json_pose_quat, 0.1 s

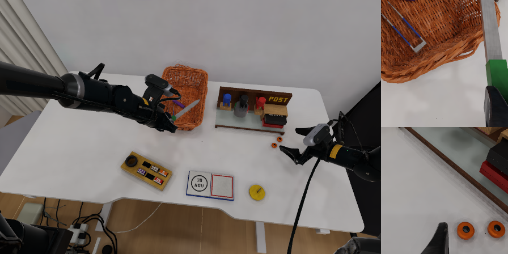R 388 -346 71, 60 59 -54, 75 -64 13, 86. L 347 71 178, 41 -33 -85, -53 -84 7, 14. Camera -1 -35 681, 55 6 -83, 10 -99 0
{"right": {"position": [0.388, -0.346, 0.071], "rotation": [0.147, -0.785, -0.395, -0.455], "gripper": 0.086}, "left": {"position": [0.347, 0.071, 0.178], "rotation": [0.108, 0.927, -0.257, 0.252], "gripper": 0.014}}

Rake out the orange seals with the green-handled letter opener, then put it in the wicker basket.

{"left": {"position": [0.421, 0.092, 0.152], "rotation": [0.073, 0.945, -0.219, 0.232], "gripper": 0.000}}
